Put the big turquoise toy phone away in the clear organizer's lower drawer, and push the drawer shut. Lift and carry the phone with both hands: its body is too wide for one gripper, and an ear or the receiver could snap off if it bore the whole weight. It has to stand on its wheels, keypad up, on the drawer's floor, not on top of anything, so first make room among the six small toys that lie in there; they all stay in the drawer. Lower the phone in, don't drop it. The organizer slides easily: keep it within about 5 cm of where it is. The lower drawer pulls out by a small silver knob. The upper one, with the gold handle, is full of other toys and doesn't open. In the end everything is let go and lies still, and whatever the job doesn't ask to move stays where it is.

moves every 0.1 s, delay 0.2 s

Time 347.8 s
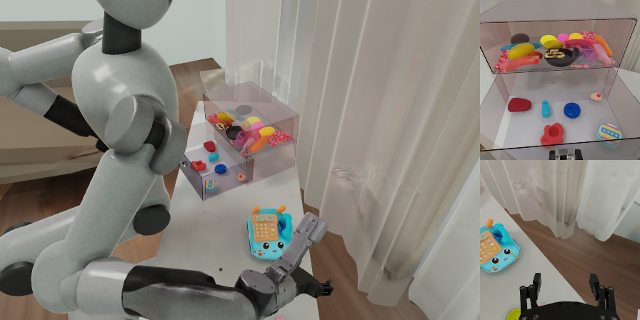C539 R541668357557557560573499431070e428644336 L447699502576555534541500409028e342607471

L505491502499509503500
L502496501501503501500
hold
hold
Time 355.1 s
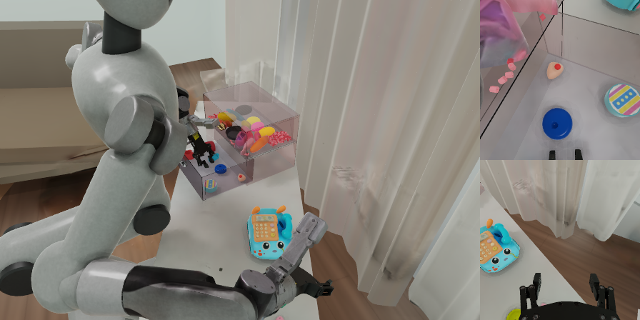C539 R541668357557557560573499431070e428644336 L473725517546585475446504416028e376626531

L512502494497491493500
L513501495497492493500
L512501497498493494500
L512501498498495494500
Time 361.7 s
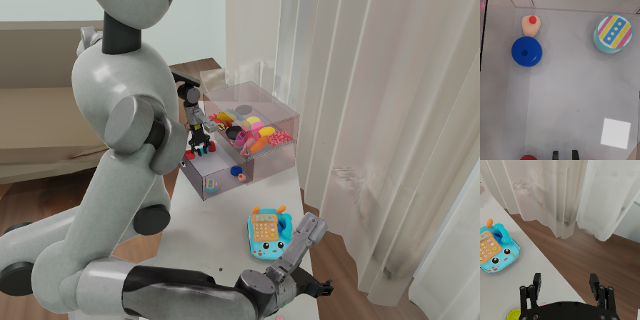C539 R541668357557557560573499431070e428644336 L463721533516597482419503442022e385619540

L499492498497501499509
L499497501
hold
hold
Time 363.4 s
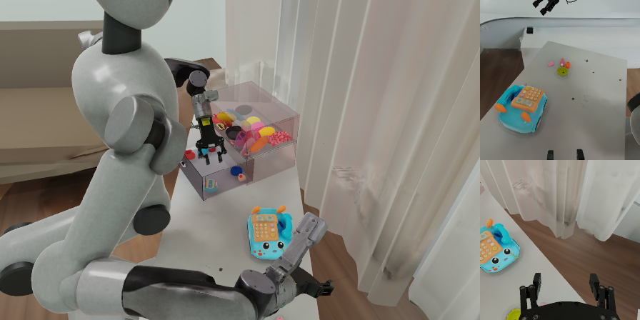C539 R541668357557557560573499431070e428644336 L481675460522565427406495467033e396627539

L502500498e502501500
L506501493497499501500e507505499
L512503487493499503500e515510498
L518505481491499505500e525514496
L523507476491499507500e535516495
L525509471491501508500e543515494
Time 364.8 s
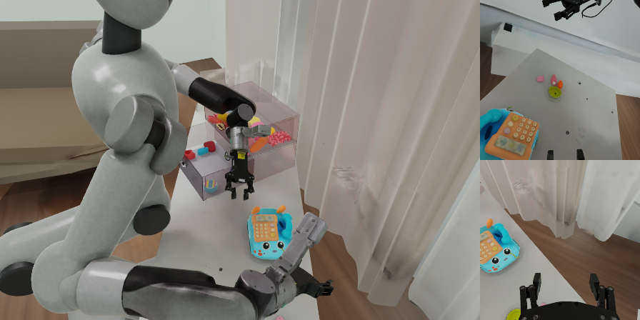C539 R541668357557557560573499431070e428644336 L503690431497558418412459474033e445629530

L529520514515501502500e540471484
L527515517514501500500e532474485
L522510516511500499500e522479489
L514505511507500499500e513487493
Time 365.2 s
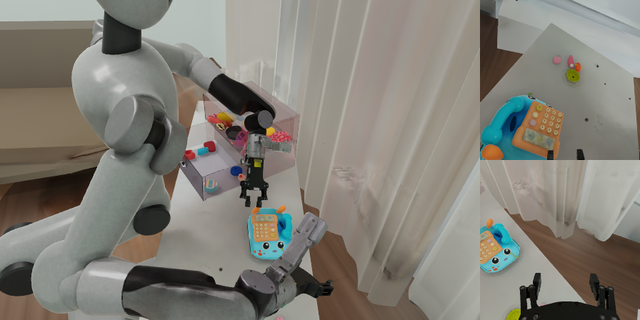C539 R541668357557557560573499431070e428644336 L514698435493573431413462468033e461619525

L506502506e505495497
L502500501
hold
hold
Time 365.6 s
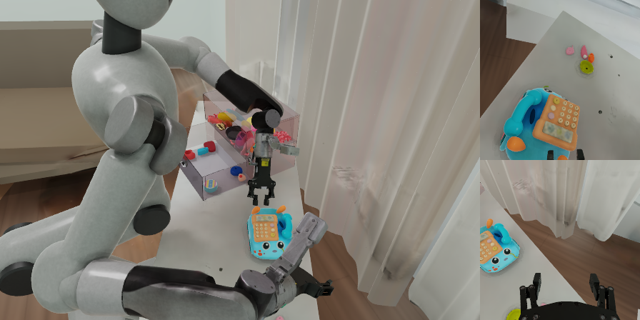C539 R541668357557557560573499431070e428644336 L517699438494576436413464466033e465615523

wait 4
R501500503501499500500e502500499
R505500513502497499500e506501497
R511500526504494498500e513503494
R514500539506490498500e520504491
R516500549507487498500e526504488
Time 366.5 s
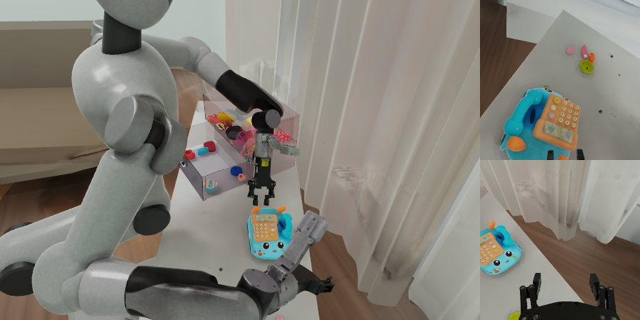C539 R543668362555554563575501434070e431644335 L517699438494577436413464466033e465615523

R515500557508486498500e531503487
R512501563508485499500e534501486
R507503566508484500500e538499485
R502506566506483501500e541497485
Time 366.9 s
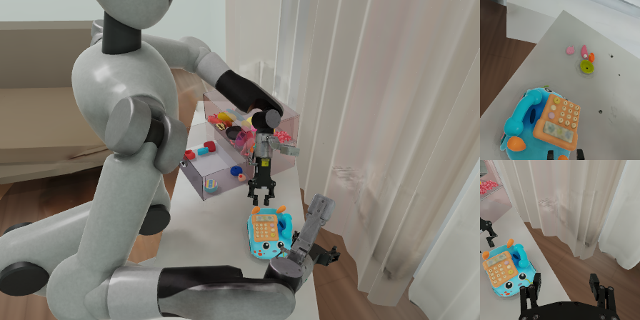C539 R549669384542545579586506450070e442645330 L517699438494577436413464466033e465615523

R497510562505484502500e543494486
R493514555503485503500e543490486
R488520546500486505500e542487487
R486525537498488506500e541484488
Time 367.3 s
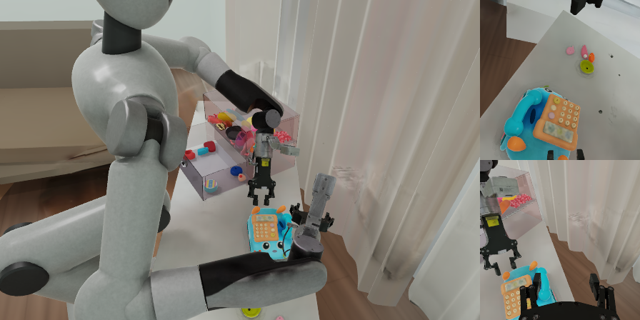C539 R548673410522538590595512471070e457643324 L517699438494577436413464466033e465615523

R487529526496491506500e538481489
R487532514494493506500e535479490
R489534503493494506500e531478491
R492534495492496505500e527478493
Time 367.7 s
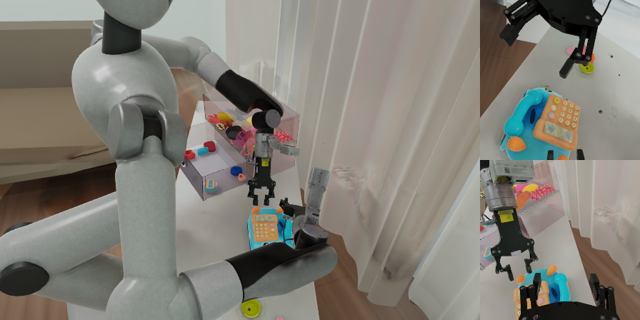C539 R542684422506543590597520483070e472636320 L517699438494577436413464466033e465615523

R495531488491498504500e522479494
R497527484492500503500e518481494
R499523484493501502500e514484496
R500518486494500502500e510488497
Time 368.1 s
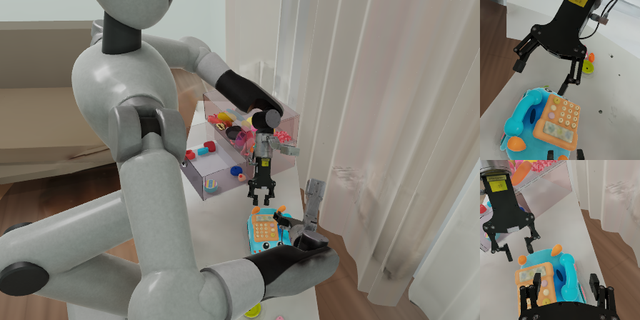C539 R539697418501553585595525484070e481628317 L517699438494577436413464466033e465615523

R501509491496500501500e506493499
R502503496e503496499
hold
hold
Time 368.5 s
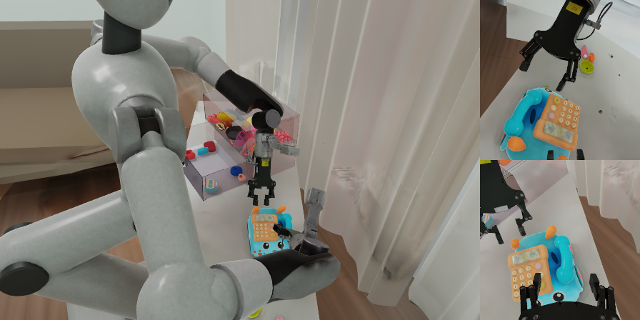C539 R539702414500558582595526482070e484625316 L517699438494577436413464466033e465615523

hold
hold
R500503504500500500471
R500506509500500500471
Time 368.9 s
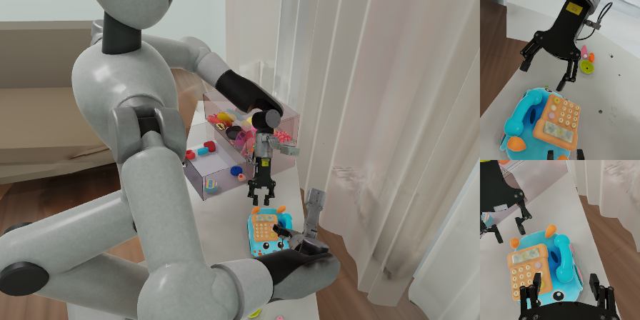C539 R539702414500558582595526482070e485625316 L517699438494577436413465466033e465615523

R500505508501500500481
R500504507
R500506508
R499506509
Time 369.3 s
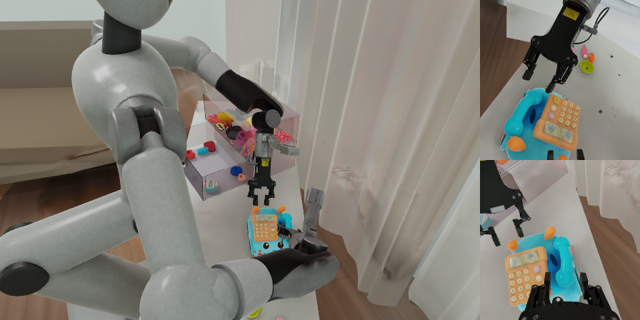C539 R539704417500557582595525482041e485627318 L517699438494577436413465466033e465615523

R500505508 L499503501
R500505507 L498506501
R500505507 L497508500
R500505506 L496508500
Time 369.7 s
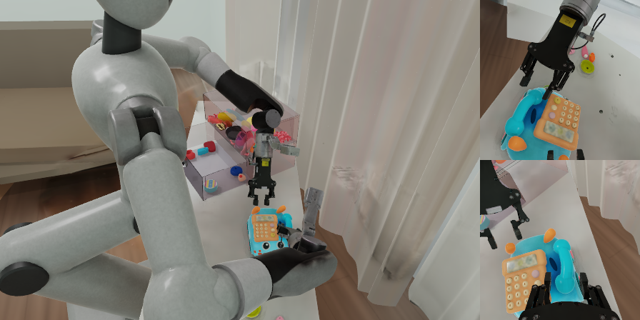C539 R539706420500557582595526482041e485630320 L517700438494577436413465466033e465615522

R500505505 L496507500
R500505504 L497506500
R499504504 L497506500
R499504504 L497506499
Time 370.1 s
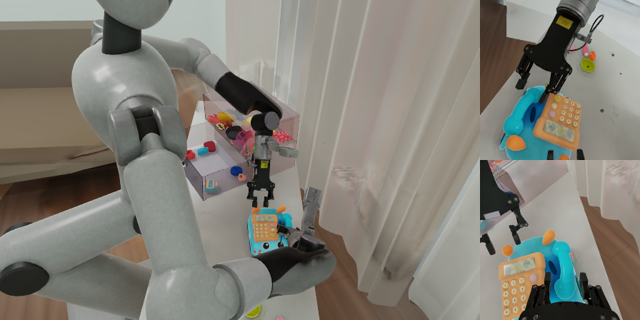C539 R539708422500557582595526482041e485632321 L517702438494577436413465466033e465616522

R499504504 L497506499
R499503504 L497506499
R500502503 L497505500
R500503502 L497504500
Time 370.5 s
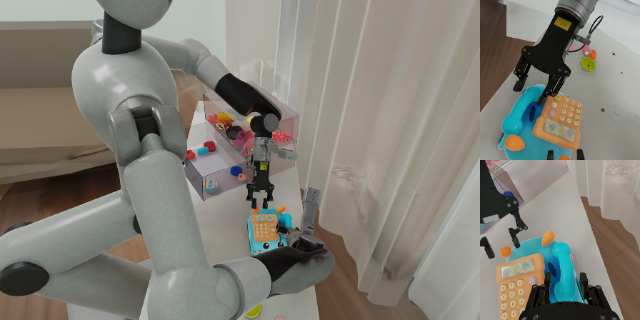C539 R539709423500557582595526482041e485633322 L516703438494577436413465466033e465617522

R499504502 L497505500
R498504503 L497506500
R499504503 L497506500
R499504503 L497505499
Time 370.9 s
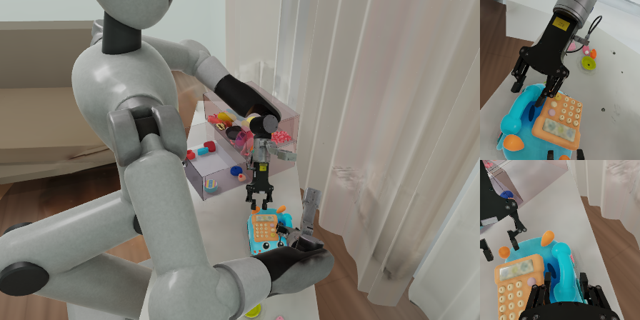C539 R539710424500557582595526482041e485634323 L516705438494577436413465466033e465617522

R499504503 L497505499
R499504503 L497505499
R499503502 L498505500
R498503501499500500460 L498503500500500501466
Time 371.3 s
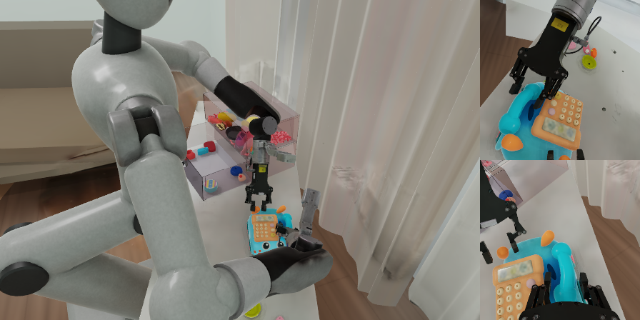C539 R539711425500557582595526482041e485635324 L515706438494577436413465466033e464618521

R498503500499500501460 L498502500500500501466
R499503499499500501468 L498502499500500500479
R499503499499500500468 L498502499500500500483
R499503499500500500468 L498501499500500501483
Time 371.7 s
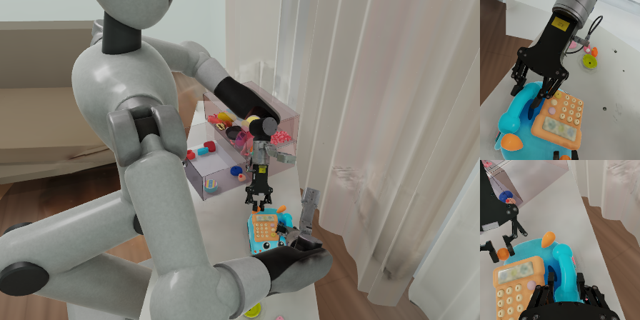C539 R539711425500557582595526482032e485636324 L515706438494577436413465466017e464618521

R499503499 L498501499499500501483
R499503499 L498501499
R499503499 L498501500
R499503499 L498501500
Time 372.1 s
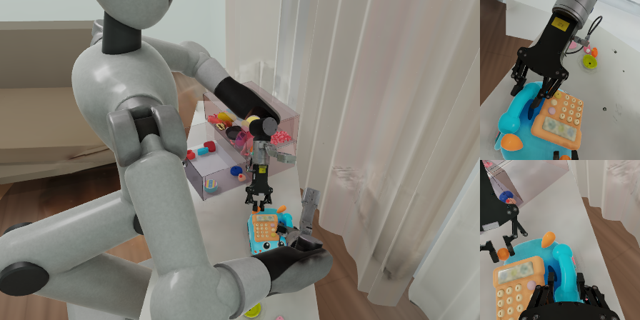C539 R539711425500557582595526482032e485635324 L515706438494576436413464466017e464618521

R499503499 L498501500
R499503499 L498501500
R499503499 L498501500
R499503499 L498501500
R499503499 L498501500
R499503499 L498501500
R499503499 L498501500
R499503499 L498501500
R499503499 L498501500
R499503499 L498501500
R498498500 L497497500
R497494501 L496492501500499500490
R497491503499499500490 L496489503
R500488505 L499486504
R501487506500499499490 L500486505500498499490
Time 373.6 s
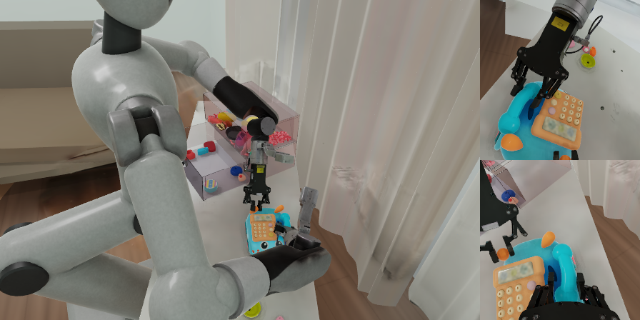C539 R536710426498558582595527483032e485635323 L513705438494577436414464465017e463618523

R500487506 L499486505
R502491503 L501490503
R504495501 L503493501
R504497500 L503496500
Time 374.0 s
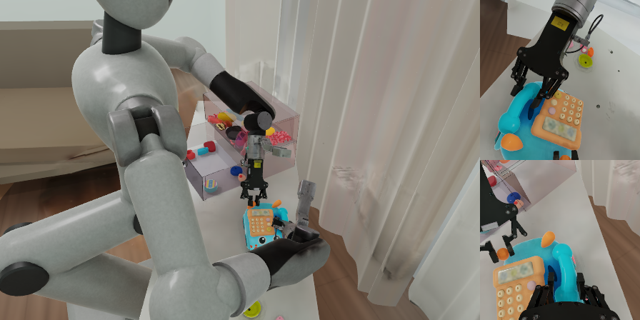C539 R535707428498558581595526484032e486634323 L512702440495577436414464464017e461616526

R504497500 L503496500
R504497500 L503496500
R504497500 L503496500
R503497500 L502496500
R502498500 L501497499
hold
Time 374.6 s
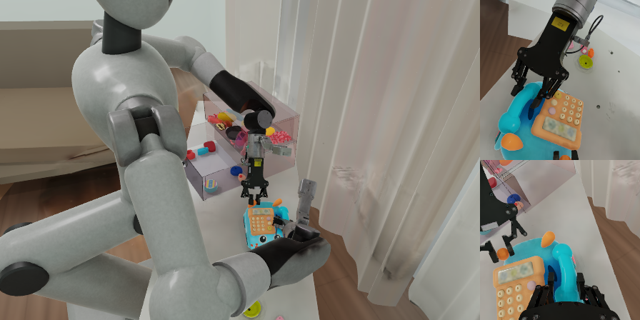C539 R536706428498558582595526484032e486634323 L512701440496577436414465463017e461616527

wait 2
R498496503500499500490 L497495502
R496492505 L494490504500499500490
R495490507500498500490 L493489506500498500490
R495490507 L493490506
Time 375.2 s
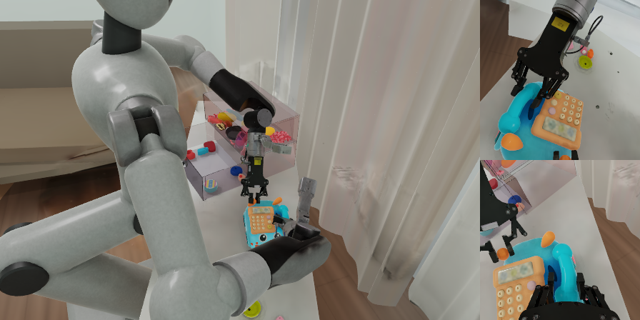C539 R535704429497557582595526485032e486633323 L511699441496577436414465463017e460615528

R494491508500498500490 L493490507499498500490
R494491508 L492490507
R494491508500498500490 L492491507500498500490
R494492508 L492491506
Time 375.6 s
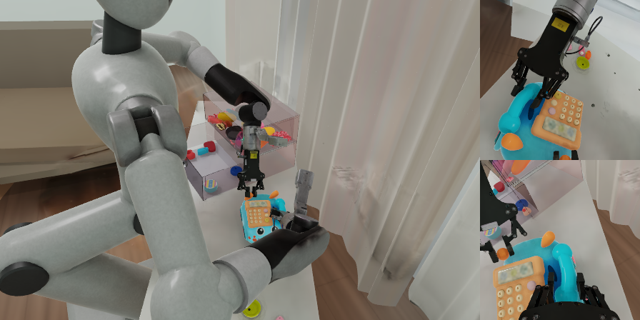C539 R533700433495557582596526487032e486633322 L509695444498576435415464460017e456613533

R494492509500498500490 L492491507500498500490
R494492509 L492491507
R494492509500498500490 L492492507500498501490
R493492509500498500490 L491492507
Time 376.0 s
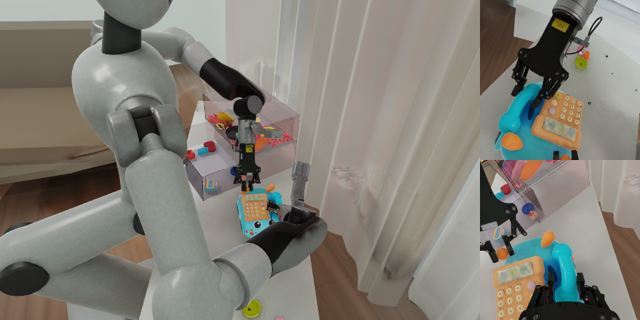C539 R530696436493557582596526490032e487633323 L506691447500576436416465458017e452611537

R493492509500498500490 L491492507500498500490
R493492510500498499490 L491492508
R493492510500498500490 L491492508500498500490
R493492510500498500490 L491492508
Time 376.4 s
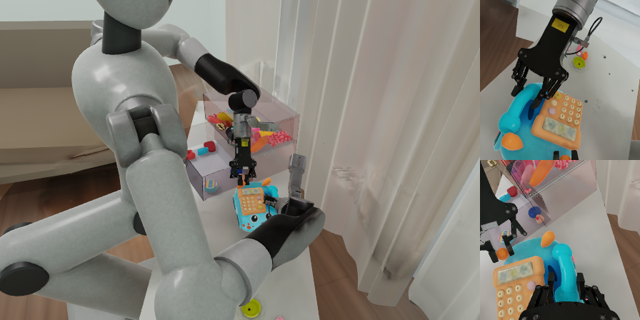C539 R527693439491557582596526493032e488633323 L503688450502576435418464456017e447609540

R493493509500498500490 L492493508500498500490
R493493509500498500490 L491493508
R493493510500498500490 L491493508500498501490
R493492510500498499490 L491493508
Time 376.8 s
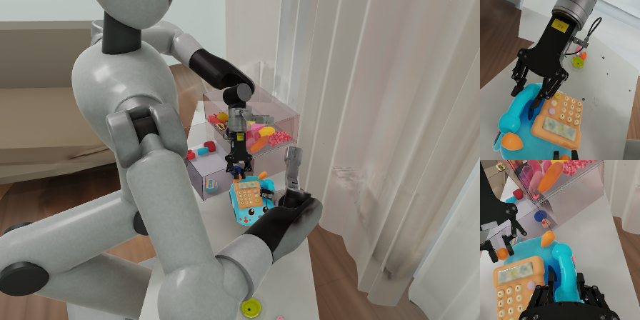C539 R525689443488557581596527495032e489634325 L500684453503576435419464454017e442607543

R494492510500498499490 L492493508501498500490
R493493510500498500490 L491493508
R493493511500498500490 L491493508500498500490
R493493511500498500490 L491494508
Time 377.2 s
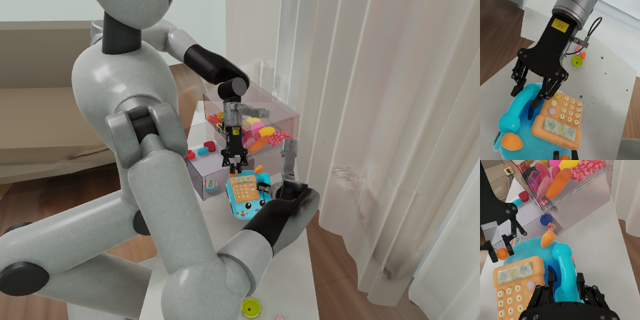C539 R521686447486557581596526498032e490635326 L496680456505576436420465451017e437605546

R494493510500498499490 L491494509500498500490
R493492510 L491493508
R493493511500498500490 L491494508500498501490
R493493511500498500490 L491494509500498501490
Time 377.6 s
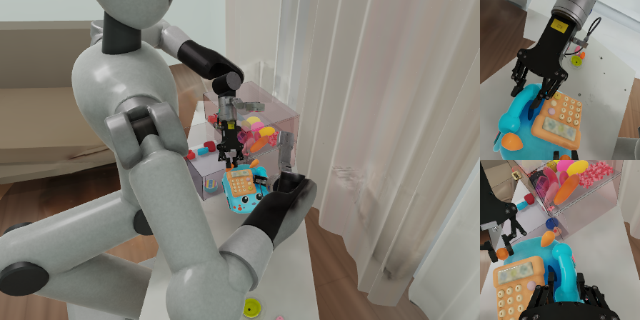C539 R519683451484557580597526500032e491636328 L494678459507576436421465450017e432603548

R493493511500498499490 L491494509500498500490
R493493511500498499490 L491494509501498500490
R493494511500498499490 L491495509501498500490
R493494511500498499490 L491495509
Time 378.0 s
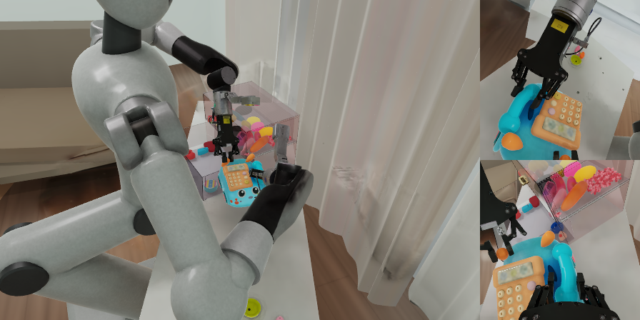C539 R516680455482557580597526503032e492638331 L490675462509576436423465447017e426601550

R493494512 L491495509500498500490
R493494512500498500490 L491495510
R493495512 L491496510500498500490
R493495512501498499490 L491496509
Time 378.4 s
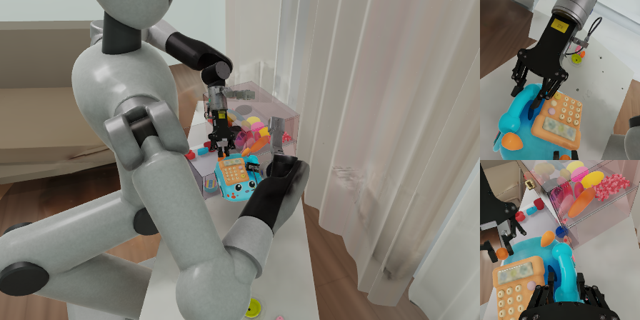C539 R513677459480558579596526505032e494640334 L487672466511576436424465445017e420599551

R493495512 L491497510500498500490
R493495512500498499490 L491497510
R493496512 L491498510501499500490
R492497512500498499490 L491499510501499499490
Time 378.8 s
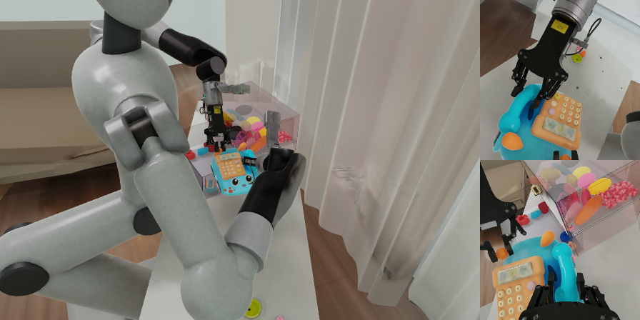C539 R510675464479557579596525508032e495642337 L484670470513576436425465444017e413597551

R492498512 L490500511
R492498513500499499490 L490500511500499500490
R492499513501499498490 L490501511
R492499513 L490502512501498500490
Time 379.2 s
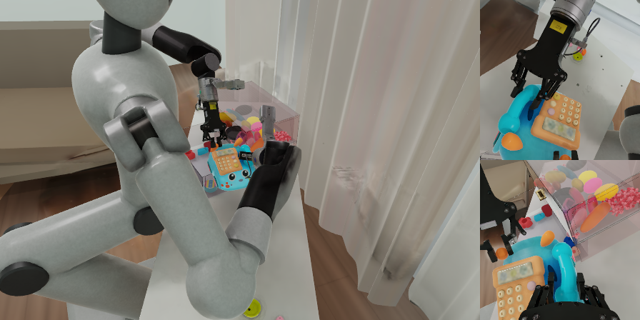C539 R507674468478558579596524510032e496644341 L481669474514576437425467442017e407596551

R492500513500498499490 L490502511
R493500513 L491503511500498499490
R493500513500498499490 L491503511
R492500513501498499490 L490503511501498500490
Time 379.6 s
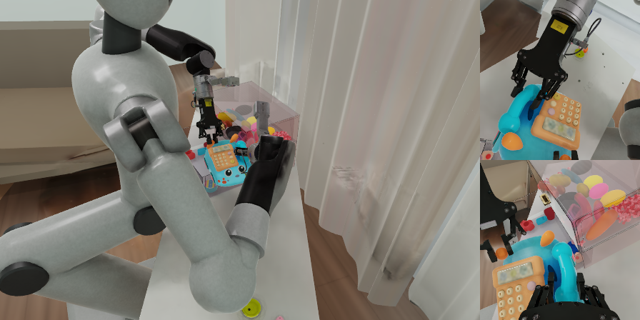C539 R504674473477557579597523512032e497646345 L478669478517576438426468441017e400594551

R492500513501498498490 L490503510501497500490
R492500513500498498490 L490504510
R492501513500497499490e507500511 L490504510500498499490
R492501513501497499490e508499510 L489504510501497499490
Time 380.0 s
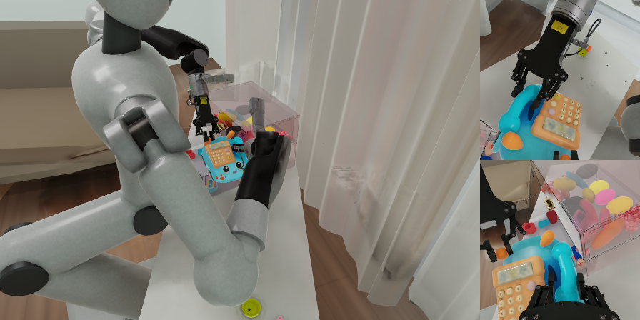C539 R501674478476557578597520514032e498648350 L475669483520577439427469438017e393593549

R491500512501497499490 L489503510
R492500512500497499490 L490504510500497500490
R492501513500497498490 L490504510500497499490
R492501513500497498490 L489504510501497499490
